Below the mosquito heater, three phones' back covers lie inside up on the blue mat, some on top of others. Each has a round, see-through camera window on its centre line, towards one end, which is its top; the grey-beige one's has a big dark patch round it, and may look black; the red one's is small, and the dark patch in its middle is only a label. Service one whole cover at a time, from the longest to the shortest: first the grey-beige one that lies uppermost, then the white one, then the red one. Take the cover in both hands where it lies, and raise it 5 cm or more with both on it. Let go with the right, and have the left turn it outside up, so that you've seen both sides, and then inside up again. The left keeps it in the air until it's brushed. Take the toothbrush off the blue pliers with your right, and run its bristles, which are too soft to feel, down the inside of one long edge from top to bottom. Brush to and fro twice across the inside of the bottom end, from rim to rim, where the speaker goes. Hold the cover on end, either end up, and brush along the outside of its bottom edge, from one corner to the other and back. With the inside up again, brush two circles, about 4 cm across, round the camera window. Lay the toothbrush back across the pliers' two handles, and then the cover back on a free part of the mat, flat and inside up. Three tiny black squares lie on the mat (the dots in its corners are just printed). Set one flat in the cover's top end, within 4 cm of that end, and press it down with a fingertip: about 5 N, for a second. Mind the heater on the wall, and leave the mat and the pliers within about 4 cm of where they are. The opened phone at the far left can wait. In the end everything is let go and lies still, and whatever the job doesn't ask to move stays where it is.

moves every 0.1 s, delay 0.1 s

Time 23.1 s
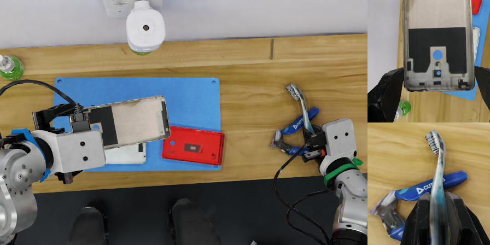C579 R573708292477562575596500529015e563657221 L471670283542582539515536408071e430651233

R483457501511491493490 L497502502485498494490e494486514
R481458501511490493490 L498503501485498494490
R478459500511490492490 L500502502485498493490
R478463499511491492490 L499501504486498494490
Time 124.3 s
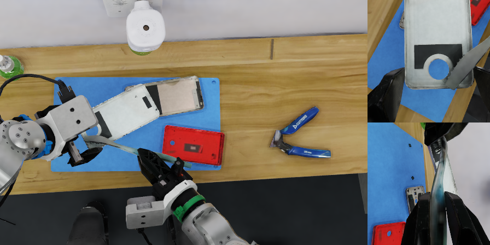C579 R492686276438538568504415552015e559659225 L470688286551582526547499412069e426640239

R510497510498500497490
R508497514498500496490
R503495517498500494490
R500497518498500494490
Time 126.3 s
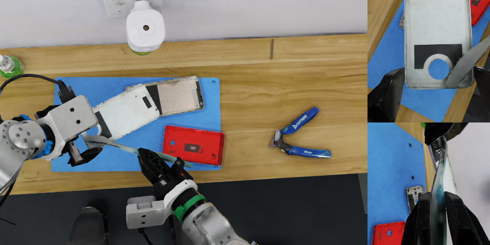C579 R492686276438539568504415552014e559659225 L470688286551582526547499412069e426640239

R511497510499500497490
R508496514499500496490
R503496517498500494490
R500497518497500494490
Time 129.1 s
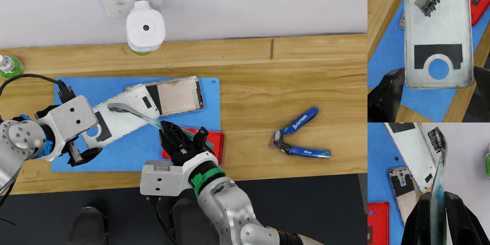C579 R502677286449549571515424563014e561658229 L470688286551582526547499412069e426640239

R540499505490515514490
R528498504493511510490
R529499504493510510490
R533501503493511510490
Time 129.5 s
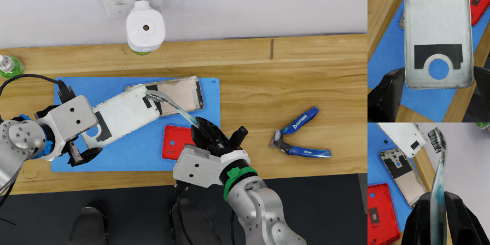C579 R515677288455550574536434566014e565656221 L470688286551582526547499412069e426640239

R532502502492510510490
R534503503493510510490
R537505503492511510490 L499500500
R536506503492511509490 L499501500500501500490
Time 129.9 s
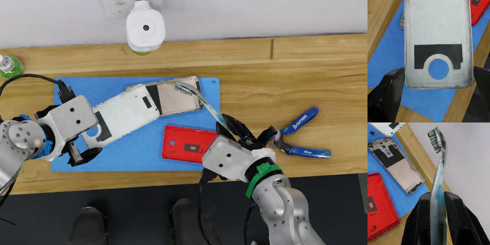C579 R526678289460551576551444565014e567654215 L470688286551582526547499412069e426640239

R536506504492511510490 L499502499500502500490
R539509503491511511490 L498502499500504500490
R537510502492511510490 L497503498500504500490
R537511502492511510490 L496503499500504500490
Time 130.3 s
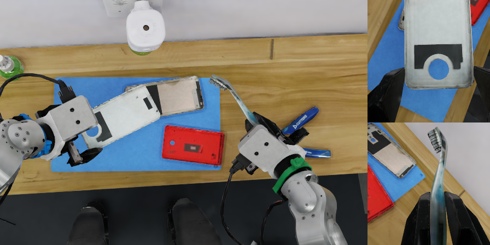C579 R539680291464554576565456562014e567653212 L470688286552582525545498411069e426640239

R538513502491512511490 L496503498500504500490
R536513501492512511490 L496504497500503501490
R535516501492513511490 L496504498500503501490
R535518502492513511490 L495505497499504501490
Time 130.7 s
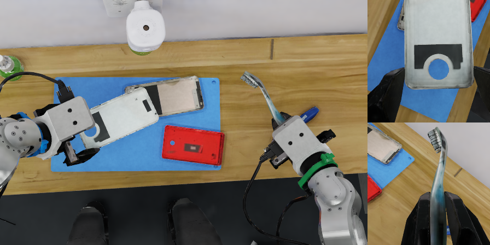C579 R551684292469558575577468556014e568653212 L469689286554581523541499409069e425640239

R532517502492511510490 L495505497499504501490
R531520501492512511490 L495504498500504500490
R531524501492513511490 L495504498500504500490
R528522501493512510490 L495504498500503500490
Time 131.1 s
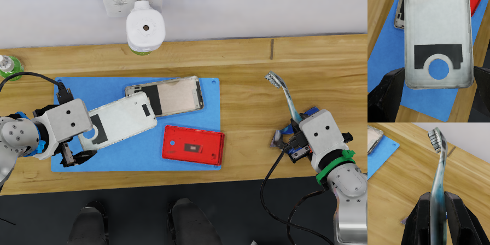C579 R562691293473562574586482547014e567653214 L468690285555581520537499407069e425640239

R525527500493512510490 L495505497500503501490
R524531500492513511490 L494505497500504501490
R522530499493512511490 L494505496499504501490
R517526497494510508490 L493506496499504501490
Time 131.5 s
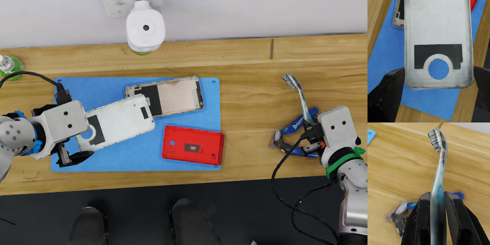C579 R570700294476565572593495536014e566655219 L467691285555581519533499406069e425639239

R512523497496508506490 L493507496499504500490
R507519498498505504490 L492508496499505500490
R504517498499502503490 L492508495499505500490
R502513497 L493509495500506501490
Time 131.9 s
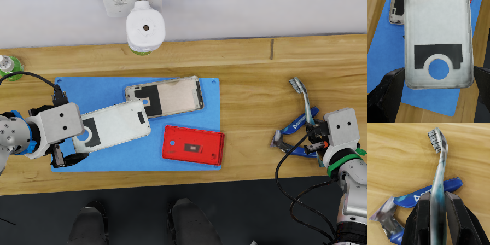C579 R573708294478567571596502528014e565656224 L465693284556581516528499404069e425640239

R501511498 L494509495500506500490
R501508498 L494510496499506500490
R501506499 L494511495499505500490
R501503499 L494512495499505500490
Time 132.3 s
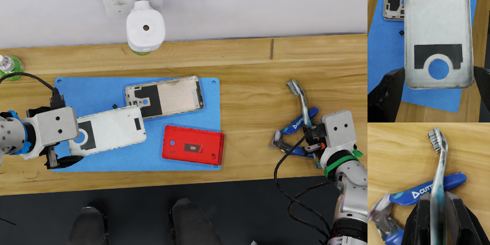C579 R573711294477567571596503528014e564656226 L463696284557581512522499402069e425640239

R501502499 L494511496500506500490
R501502498499501500517 L494513495499506500490
R501501498499501500517 L494513496499506501490
R500501498499501501513 L495514497499505501490
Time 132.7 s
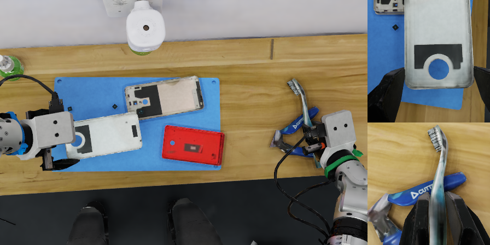C579 R573711294477567571596503529022e564656227 L461699283558581509516499401069e427642239

R501500498 L495514497499505500490
R503492495 L496514496499505500490
R503483493 L496514497500505500490
R501472489499492499500 L496510497500504501490
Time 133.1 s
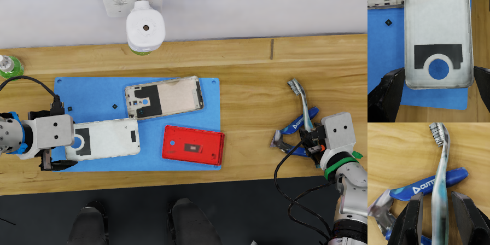C579 R574711292477568569596503528029e564656225 L461704282559581505510499400069e429644241

R500467489498486498500 L497506497
R498475491498487498500 L498503497
R495482489497489499500 L500502498
R497486487497489499500 L500502498
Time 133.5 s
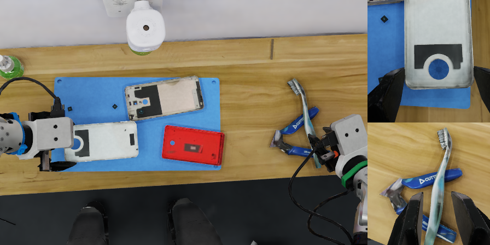C579 R574702288471571564591501541029e569652219 L460706282558581504508500400069e430645241

R499486486497489499500 L500501498
R499488489498491500500
R499491494499494500500
R500492496500495500500
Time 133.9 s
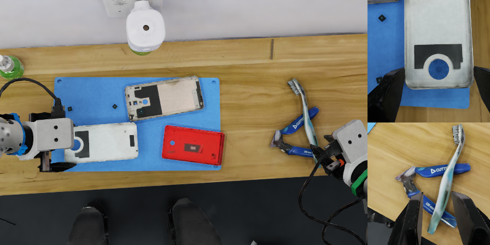C579 R574699283464574556586502552029e572649217 L460706282558581504507499400069e430645241

R501492495499494499500
R501492493499493499500
R501493493499493499500
R501494493498493499500
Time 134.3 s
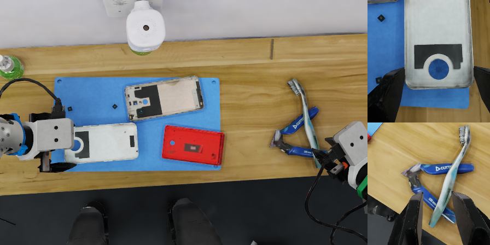C579 R573697281461575552581502558029e574647217 L460706282558581503507499400069e430645241

R502494495499495498500
R502496496499496498500
R502497498
R503497500
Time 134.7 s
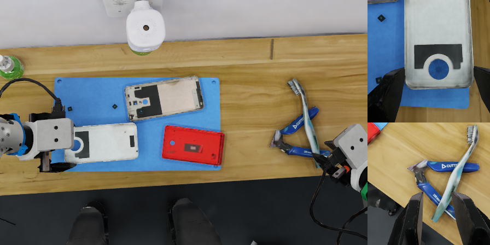C579 R573696279458577549578503563029e574645216 L460706282558581503507499400069e430645241

R503498501
R504498501
R504497501
R503497501
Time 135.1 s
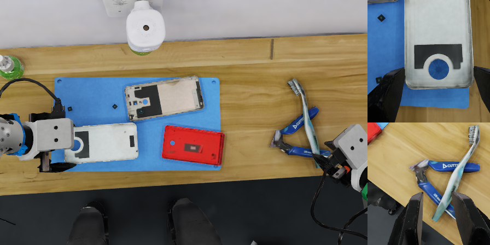C579 R573696279458577548577503564029e575645216 L460706282558581503507499400069e430645241

R502498501
hold
hold
hold
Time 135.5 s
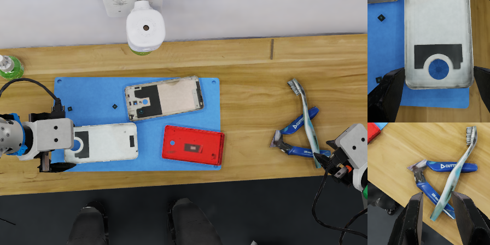C579 R573695279458577549577502563029e575645216 L460706282558581503507499400069e430646242

L500507499
L500514499499499500490
L499518499
L499518499
L499515500
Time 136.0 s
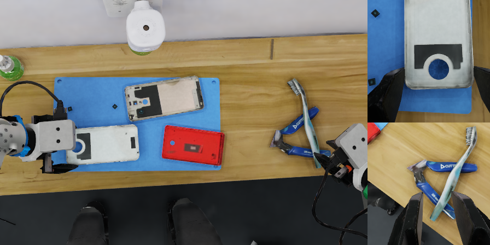C579 R573695279458577549577502564029e575645216 L460710281559581503507498400069e432647243

L499513500
L499509499
L499507499
L500504499
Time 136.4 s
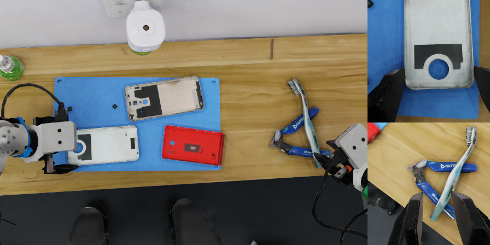C579 R573695279458577549577502564029e575645216 L460714281558581503508498400069e435649244

L501503499
L502503499500500500514
L501503499500500500512
L501502499499500500510
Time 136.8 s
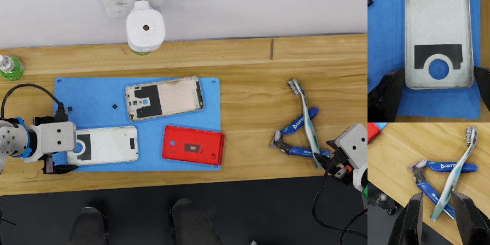C579 R573695279458577549577502564029e575645216 L459714281559581503508499400074e436650245

hold
hold
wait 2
L499492499
L498483499
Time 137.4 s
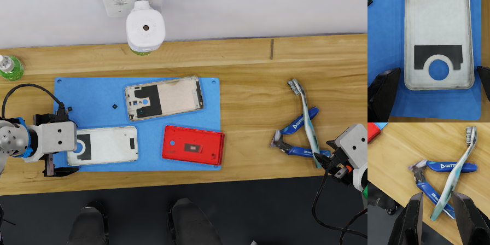C579 R573695279458577549577502564029e575645216 L459714281558581503508498400080e436649244

L499474506499494504460
L501469516498486507460
L501476524497481509460
L499484529497479510473
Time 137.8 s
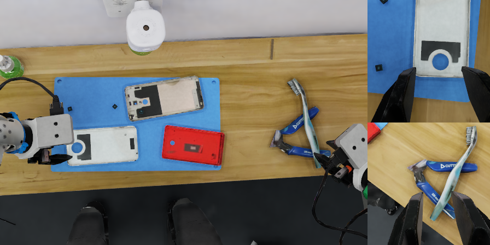C579 R573695279458577549577502564029e575645216 L457707284551586505516496401041e431645243

L495494531498480510486
L494500526498482509500
L492504521498485508500
L490506516498487508500
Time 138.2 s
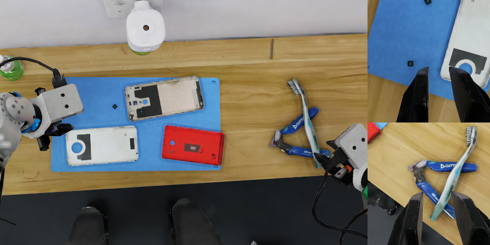C579 R573695279458577549577502564029e575645216 L458705293539591512537496407021e434644248

L492507513498490507500
L493506510499492506500
L494505509500493505500
L494504509500494505500
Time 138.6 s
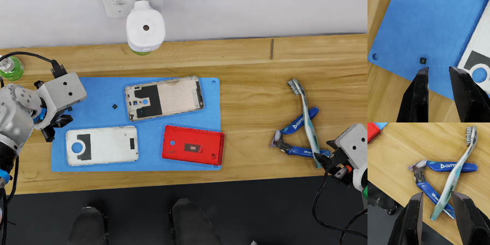C579 R573695279458577549577502564029e575645216 L456708297531594513548496412021e438645252

L496503508500495504500
L495503507500495504500
L496504506500495504500
L497502506501497503500
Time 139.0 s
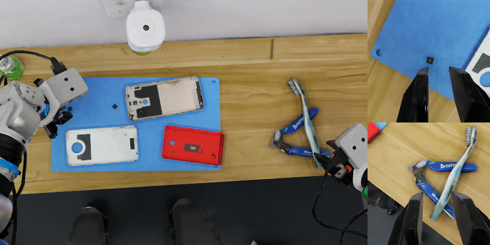C579 R573695279458577549577502564029e575645216 L455710299526596514554497416021e441645254

L497499504
L498498503
L499497503
L499498503
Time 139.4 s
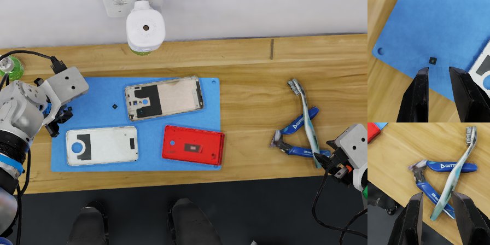C579 R573695279458577549577502564029e575645216 L455710299524596514556498417021e442646254

L499498503
L499498503
L500498502
L500498502
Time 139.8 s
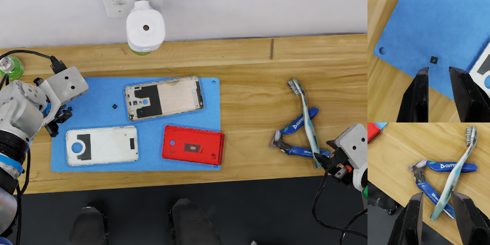C579 R573695279458577549577502564029e575645216 L455710299524596514555499417021e442646254

L500499501
L500499501
hold
L502504503500498500500
L504509506
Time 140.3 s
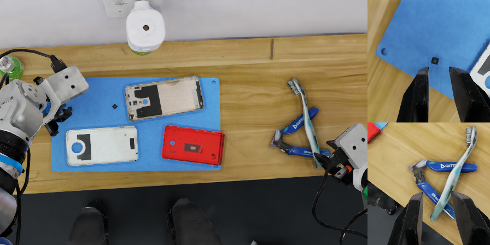C579 R573695279458577549577502564029e575645216 L455710300524596515555499417021e443646255

L501512505
L498512501
L496510498
L498509498
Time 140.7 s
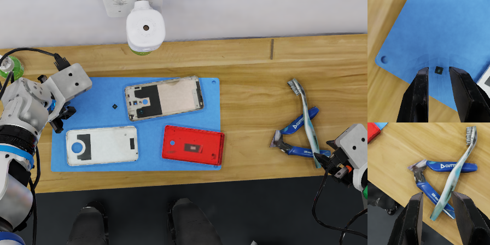C579 R573695279458577549577502564029e575645216 L456713302524596516557499418021e447646257

L499506499
L499505499
L499503499
L500503498
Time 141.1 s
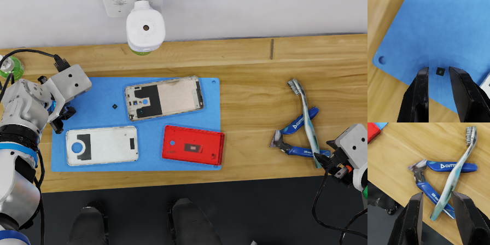C579 R573695279458577549577502564029e575645216 L456715302524596516557499418020e449646258

L500503498
L500503498
L500503498499500500480
L500503498499500500480
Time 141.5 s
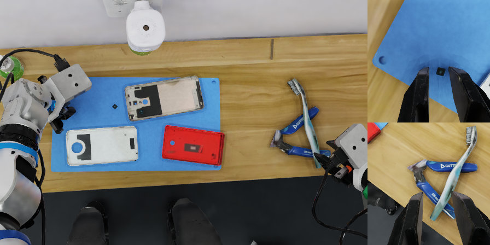C579 R573695279458577549577502564029e575645216 L455715302524596516557500418014e450646258

L500503496498500500492
L500502497499500500494
L500502497499500501494
L501503497499500501494
